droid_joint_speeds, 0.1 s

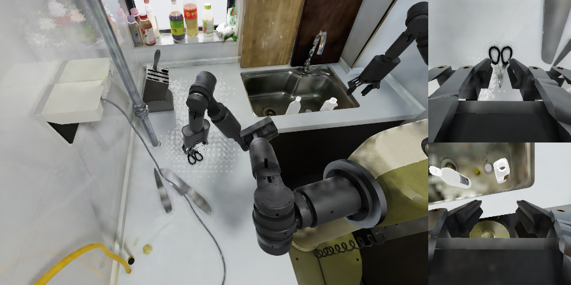R joints -6 64 42 -86 71 126 68, 447 -315 338, 12 -4 -99, -32 -95 0, 58. L joints -150 -109 65 -115 60 141 -135, 381 504 290, 20 4 -98, -22 97 -1, 26. Camera -79 558 1008, 54 -16 -82, -28 -96 0

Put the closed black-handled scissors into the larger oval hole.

[0.00, 0.00, 0.00, 0.00, 0.00, 0.00, 0.00, 0.24, -0.03, -0.01, -0.02, 0.05, 0.02, 0.00, -0.08, 0.64]
